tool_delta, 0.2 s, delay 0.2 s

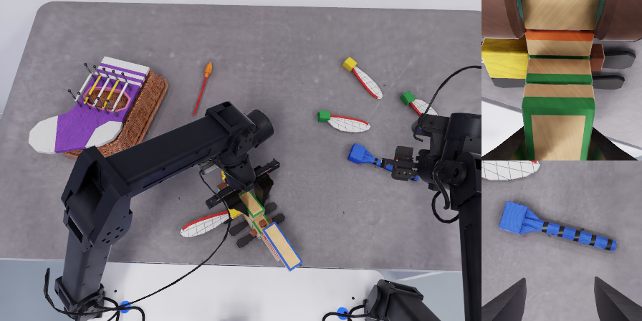R 343 653 271, 8 88 46, 99 -1 -15, 45. L 29 749 208, 28 85 -46, 84 1 54, 31. Camera 824, 0 92 39, 100 0 0

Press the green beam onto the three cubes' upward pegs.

R535493509507502492501 L504498497502501499514
